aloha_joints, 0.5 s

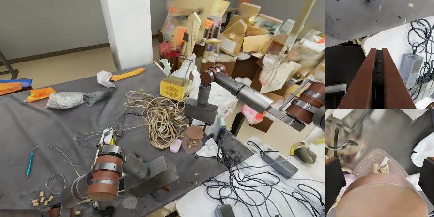R joints -20 78 38 -49 53 98 68, 700 -184 104, 3 -1 -100, -49 -87 0, 67. L joints -110 -104 158 -121 -11 111 -105, 387 -12 134, 11 -46 -88, 22 -85 47, 0. Torso joints 503. Base. Camera 152 0 691, 76 -1 -65, -2 -100 -1
[-1.921, -1.821, 2.761, -2.110, -0.190, 1.935, -1.830, 0.00, -0.348, 1.355, 0.660, -0.851, 0.920, 1.708, 1.184, 0.93, 0.503, 0.000, 0.000, 0.000]

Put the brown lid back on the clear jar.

[-1.921, -1.821, 2.761, -2.110, -0.190, 1.935, -1.830, 0.00, -0.353, 1.362, 0.658, -0.846, 0.916, 1.701, 1.186, 0.85, 0.503, 0.000, 0.000, 0.001]
